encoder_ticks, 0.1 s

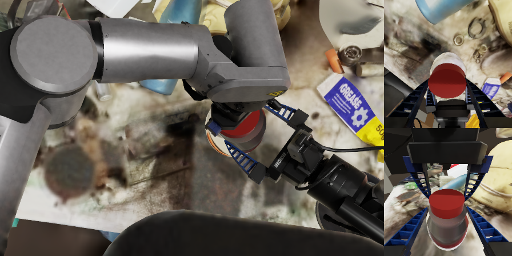R joints -9 -35 35 -70 27 -46 -46, 350 -71 97, 49 86 -14, 87 -50 0, 98. L joints -91 17 -90 -68 -89 -69 144, 364 -47 124, 0 0 -100, 82 -57 -1, 87. Camera 130 5 928, 23 3 -97, 13 -99 0
1948,1647,2444,1256,2357,1528,1530,98,1015,2243,1020,1275,1030,1260,3690,87

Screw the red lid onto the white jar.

1949,1646,2445,1256,2358,1528,1529,89,1015,2243,1020,1273,1029,1260,3679,77
